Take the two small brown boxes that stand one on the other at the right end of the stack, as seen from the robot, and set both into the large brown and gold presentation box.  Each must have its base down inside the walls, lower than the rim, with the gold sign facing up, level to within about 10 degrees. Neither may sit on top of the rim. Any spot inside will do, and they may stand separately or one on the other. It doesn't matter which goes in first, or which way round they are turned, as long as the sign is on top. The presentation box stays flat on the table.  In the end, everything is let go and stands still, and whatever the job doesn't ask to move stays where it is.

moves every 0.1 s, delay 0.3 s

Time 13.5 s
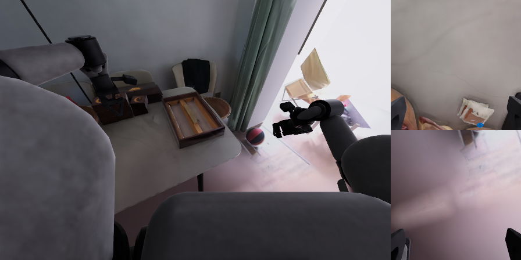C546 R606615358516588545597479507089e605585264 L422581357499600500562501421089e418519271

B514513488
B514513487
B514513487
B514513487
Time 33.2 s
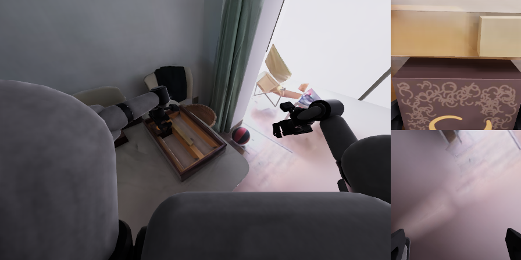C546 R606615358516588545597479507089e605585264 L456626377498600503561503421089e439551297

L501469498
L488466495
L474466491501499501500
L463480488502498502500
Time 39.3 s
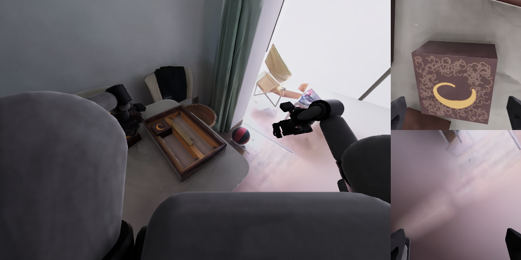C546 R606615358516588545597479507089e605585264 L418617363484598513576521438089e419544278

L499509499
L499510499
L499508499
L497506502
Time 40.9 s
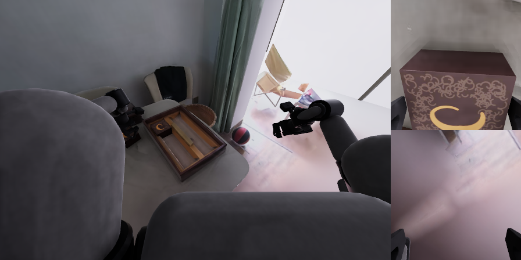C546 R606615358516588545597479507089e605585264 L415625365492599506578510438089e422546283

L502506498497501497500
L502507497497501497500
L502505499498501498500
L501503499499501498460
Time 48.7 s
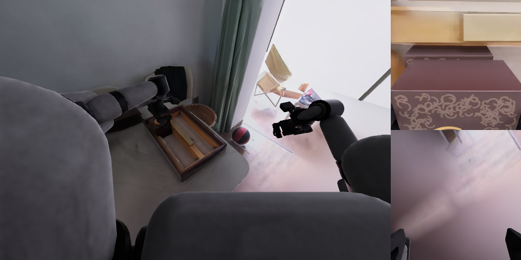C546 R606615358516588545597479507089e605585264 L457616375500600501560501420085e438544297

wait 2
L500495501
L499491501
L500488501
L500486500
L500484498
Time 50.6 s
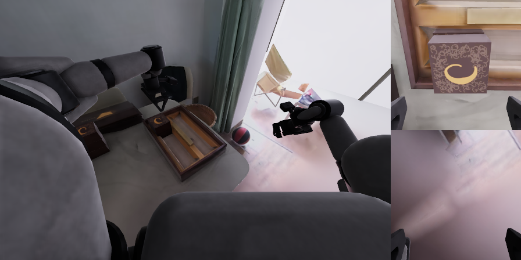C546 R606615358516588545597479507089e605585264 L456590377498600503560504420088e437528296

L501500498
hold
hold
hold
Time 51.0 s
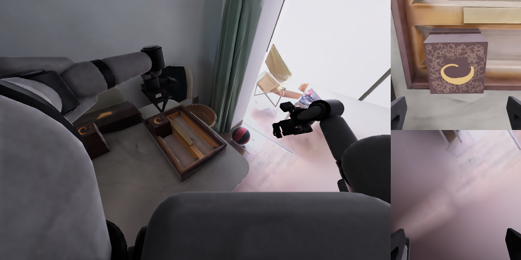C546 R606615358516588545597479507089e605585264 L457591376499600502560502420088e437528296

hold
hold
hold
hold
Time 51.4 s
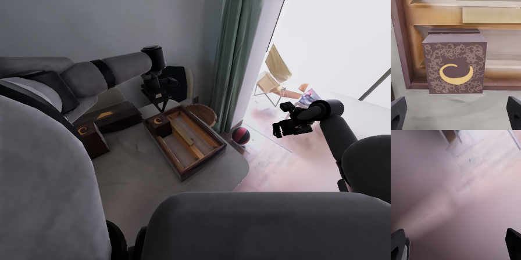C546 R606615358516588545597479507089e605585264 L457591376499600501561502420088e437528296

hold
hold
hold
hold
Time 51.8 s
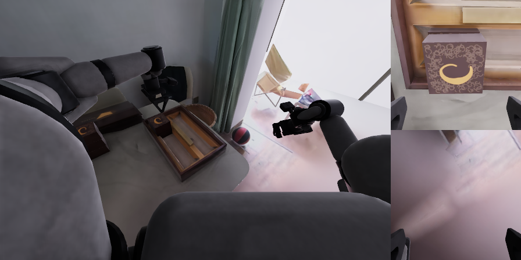C546 R606615358516588545597479507089e605585264 L457591376499600501561502420088e437528296

hold
hold
hold
hold
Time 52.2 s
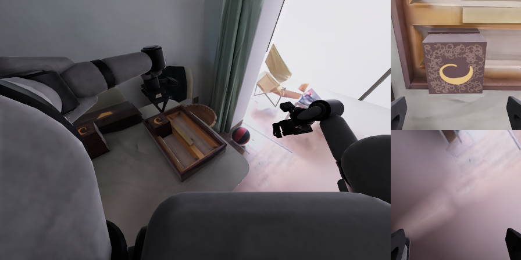C546 R606615358516588545597479507089e605585264 L457591376499600501561502420088e437528296

done
